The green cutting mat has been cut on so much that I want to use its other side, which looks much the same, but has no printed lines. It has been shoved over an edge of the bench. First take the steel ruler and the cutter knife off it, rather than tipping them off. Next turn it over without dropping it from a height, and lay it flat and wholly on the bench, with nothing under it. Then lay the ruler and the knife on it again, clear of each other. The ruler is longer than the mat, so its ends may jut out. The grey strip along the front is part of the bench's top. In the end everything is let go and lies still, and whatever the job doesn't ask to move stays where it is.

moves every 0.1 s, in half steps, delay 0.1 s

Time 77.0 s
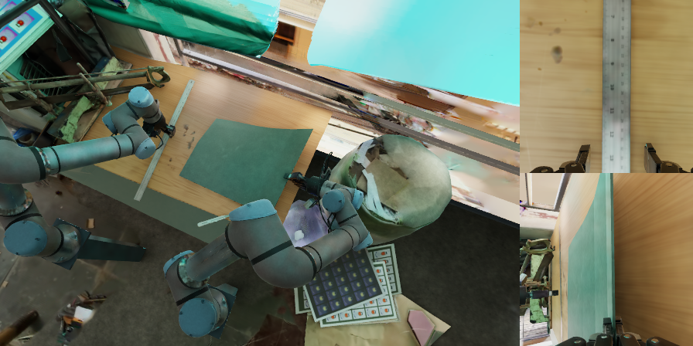C572 R526807347420543543538590480004 L390814399500600500405500530054

R505514497
R503514497
R503512497
R503512497
R503512497
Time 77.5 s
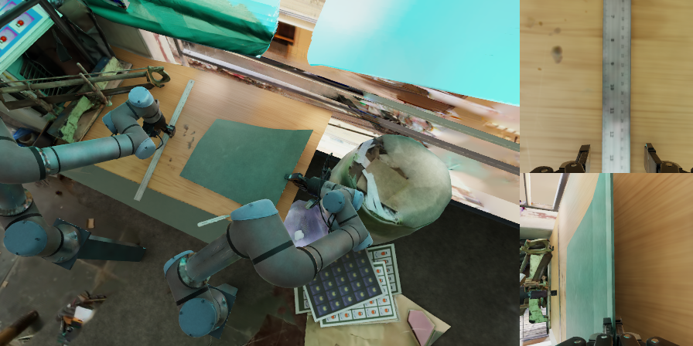C572 R526808347420543543538590480004 L390814399500600500405500530054

R503512497
R503512497
R503514497
R505514497
R503512497
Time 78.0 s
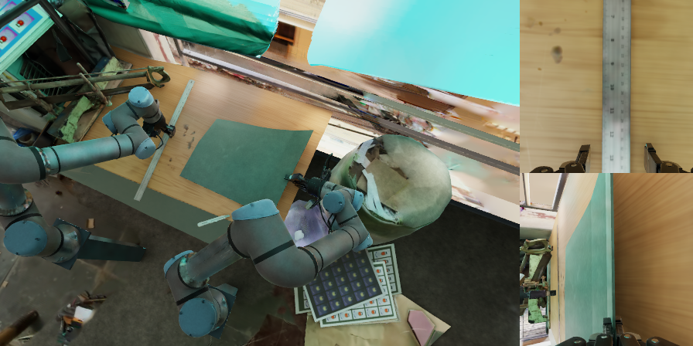C572 R527809347420543543538590480004 L390814399500600500405500530054

R503510497
R503508497
R501506498
R501506498
R501504498
R501504498
hold
